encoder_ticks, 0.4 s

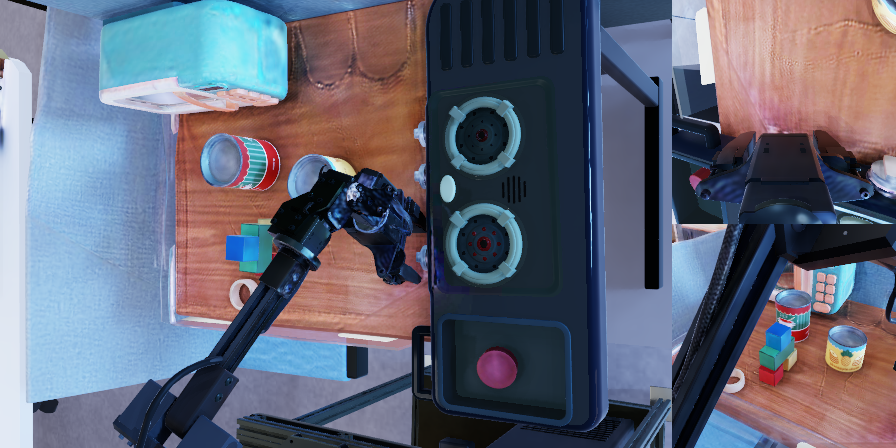R joints -19 36 -7 -8 82 -110, 323 -134 32, -41 -2 -91, 91 4 -41, 51. Camera 364 -489 755, -2 53 -85, 3 -85 -53
1834,2461,1967,1953,2976,802,51

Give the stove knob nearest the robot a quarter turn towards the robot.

1828,2464,1967,1956,2970,795,36
